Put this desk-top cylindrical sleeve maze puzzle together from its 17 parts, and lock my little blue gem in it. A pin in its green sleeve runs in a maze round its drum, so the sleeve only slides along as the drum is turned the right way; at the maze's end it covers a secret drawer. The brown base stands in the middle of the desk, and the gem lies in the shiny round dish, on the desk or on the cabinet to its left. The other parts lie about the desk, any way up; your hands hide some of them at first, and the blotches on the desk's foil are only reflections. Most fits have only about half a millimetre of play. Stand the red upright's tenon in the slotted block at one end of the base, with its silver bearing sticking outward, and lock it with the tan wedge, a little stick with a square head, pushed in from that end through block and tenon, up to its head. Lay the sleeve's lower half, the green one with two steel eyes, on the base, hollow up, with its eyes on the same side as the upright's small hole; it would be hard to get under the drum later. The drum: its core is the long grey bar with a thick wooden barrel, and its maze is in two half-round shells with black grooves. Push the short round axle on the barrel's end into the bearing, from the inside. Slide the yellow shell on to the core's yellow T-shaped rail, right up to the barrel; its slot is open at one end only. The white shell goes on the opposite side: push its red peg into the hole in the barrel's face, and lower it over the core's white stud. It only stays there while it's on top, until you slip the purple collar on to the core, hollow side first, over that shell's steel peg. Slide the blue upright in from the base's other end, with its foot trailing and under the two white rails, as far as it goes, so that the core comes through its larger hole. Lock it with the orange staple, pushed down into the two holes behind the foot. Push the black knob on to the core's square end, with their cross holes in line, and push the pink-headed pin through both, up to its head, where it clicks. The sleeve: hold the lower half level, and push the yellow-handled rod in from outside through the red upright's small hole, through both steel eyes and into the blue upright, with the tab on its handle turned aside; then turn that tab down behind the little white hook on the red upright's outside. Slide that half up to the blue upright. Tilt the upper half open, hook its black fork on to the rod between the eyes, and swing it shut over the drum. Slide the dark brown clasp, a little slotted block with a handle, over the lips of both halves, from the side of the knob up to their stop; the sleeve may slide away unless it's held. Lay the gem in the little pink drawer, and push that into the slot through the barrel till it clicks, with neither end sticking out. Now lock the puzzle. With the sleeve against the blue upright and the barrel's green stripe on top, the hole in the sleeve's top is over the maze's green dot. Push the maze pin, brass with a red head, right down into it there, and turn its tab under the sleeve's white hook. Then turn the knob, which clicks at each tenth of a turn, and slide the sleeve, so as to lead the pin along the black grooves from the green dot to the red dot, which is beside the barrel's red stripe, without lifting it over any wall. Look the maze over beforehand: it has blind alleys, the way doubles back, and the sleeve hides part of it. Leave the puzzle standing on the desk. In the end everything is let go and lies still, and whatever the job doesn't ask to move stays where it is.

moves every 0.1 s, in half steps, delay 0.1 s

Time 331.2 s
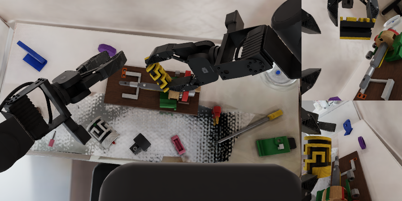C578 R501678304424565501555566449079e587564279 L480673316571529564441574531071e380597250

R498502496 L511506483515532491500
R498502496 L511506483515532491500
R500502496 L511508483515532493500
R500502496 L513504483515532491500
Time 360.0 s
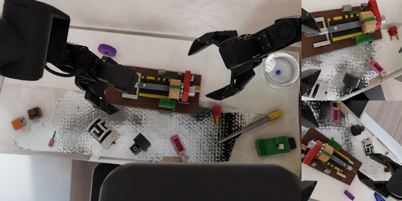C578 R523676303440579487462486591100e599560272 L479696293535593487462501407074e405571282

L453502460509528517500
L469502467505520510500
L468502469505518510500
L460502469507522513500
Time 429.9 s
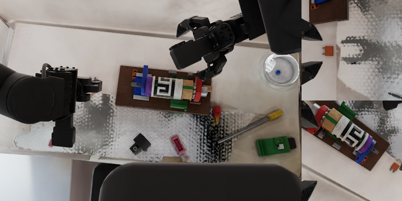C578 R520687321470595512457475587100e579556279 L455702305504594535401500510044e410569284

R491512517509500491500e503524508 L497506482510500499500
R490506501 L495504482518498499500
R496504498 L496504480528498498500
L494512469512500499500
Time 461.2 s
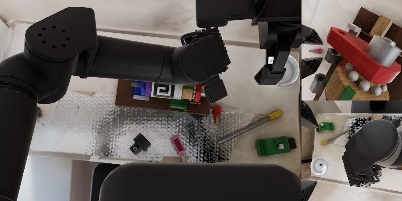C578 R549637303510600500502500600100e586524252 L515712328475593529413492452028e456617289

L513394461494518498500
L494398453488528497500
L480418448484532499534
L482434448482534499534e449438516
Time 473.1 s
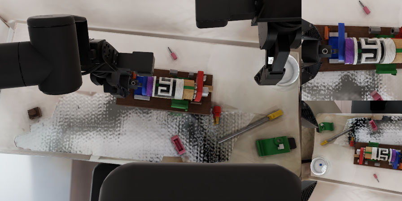C578 R549637303510600500501500600100e586525252 L482703304526597499489502401044e400607274

L516500497
L510500497
L506500496
L504500496
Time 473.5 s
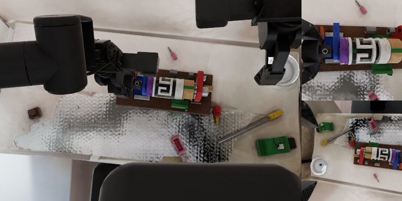C578 R549637303510600500501500600100e586525252 L484703304526597499489502401044e402607275

L504500496
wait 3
L502498498
L502498500502500504490
L506498498
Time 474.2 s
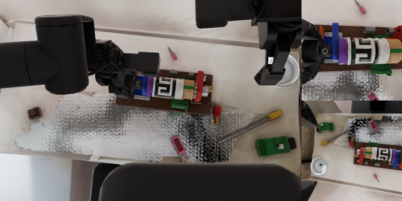C578 R549637303510600500501500600100e586525252 L484703304525597499490502401044e402608276

L508496497
L506498498
L504498498
L504498498
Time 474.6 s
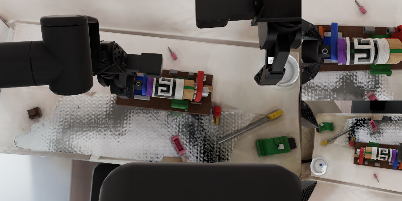C578 R549637303510600500501500600100e586525252 L485703304523597500490502401044e404608277

L504498498
L504498498
L504498498
L504498498
L504498498
L504498498500502498532
L504498498500502498532
L502500500500500498528
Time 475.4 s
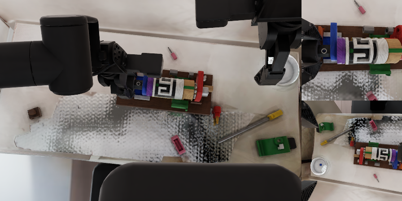C578 R549637303510600500501500600100e586525252 L486703303524597500489502401053e403608277

L494502504500498500513
L494502504
L494500504
L494502504
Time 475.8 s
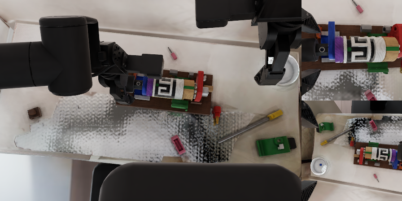C578 R549637303510600500501500600100e586525252 L486703303525597499489502401073e403608276

L494502506
L496502506
L494502506
L494500504
L494500504
L494502504
L496502506
L494502506
L494500504
L494500504
L494502504
L496502506
L496502506
L494500506
L494500504
L494500504
L496500506
L494502506
L494502506
L494502506
L494502506
L494502506
L496500504
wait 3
L496498502514500499500
L494498504528500496500
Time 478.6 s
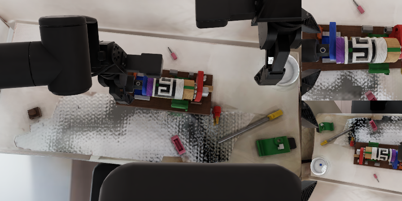C578 R549637303510600500501500600100e586525252 L485703305525597504490507401074e402609275

L494498494533502495500
L495498492532502497500
L495500490532502497500
L495502490533502495500
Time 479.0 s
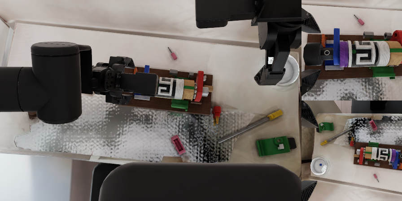C578 R549637303510600500501500600100e586525252 L484701306528592526490530405074e398611270

L491502487530500496500
L491502485530500496500
L495502488531502494500
L493506487530502496500
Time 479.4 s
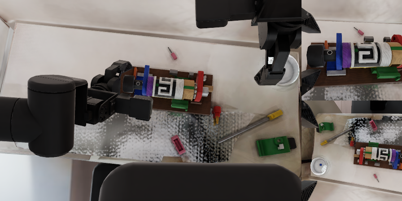C578 R549637303510600500501500600100e586525252 L483700307531582549491554416074e394614263

L493506487530500496500
L493506485530500496500
L493508485514500497500e497506492
L495510486e500496502
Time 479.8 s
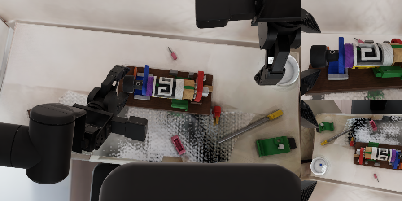C578 R549637303510600500501500600100e586525252 L481701305533568565493571430074e392618258

hold
hold
hold
hold
L502500500502500500460
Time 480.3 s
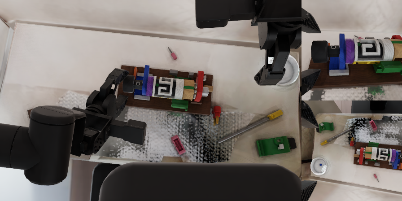C578 R549637303510600500501500600100e586525252 L481700306533568565493571430074e392617258

L502500500502500500460
L502502498500502500460
L500502500498500500460
L500502500498500500460
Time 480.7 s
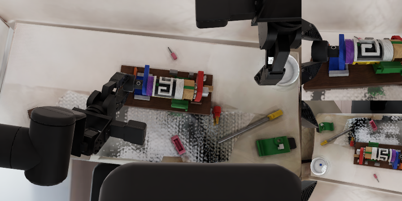C578 R549637303510600500501500600100e586525252 L481700306533567566493572431044e392617258

L500502500500500502460
L500500500500500502460
hold
hold
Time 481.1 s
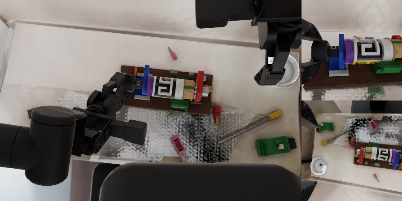C578 R549637303510600500501500600100e586525252 L481700306533568566492571430044e393617259

hold
hold
R487526509504512506460
R475552516507524511460
R477550512503522508460
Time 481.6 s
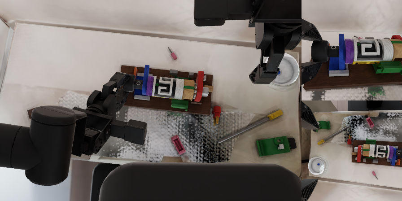C578 R547640304507600502508497600086e586526254 L481700306533568566492571430044e393617259

R475550512503522510460
R470558520505526512467
R477552512503520508477
R479552514503522508489
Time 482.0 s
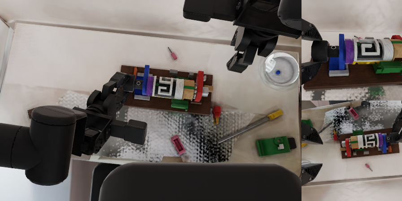C578 R541651307500600505524495597037e585532262 L481700306533568566492571430044e393617259

R472558518505526512500
R479554514503522510500
R479554512503522508500
R472560518505526510500
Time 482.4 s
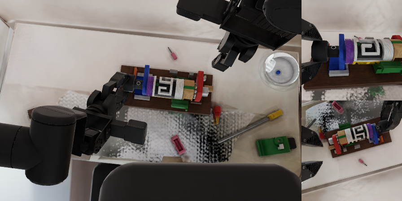C578 R536661311494599510540493591030e584539268 L481700306533568566492571430044e393617259

R479554510503522508500e512550529
R481556511503524508500e514554527
R469560516505528512500
R475552512503522510500
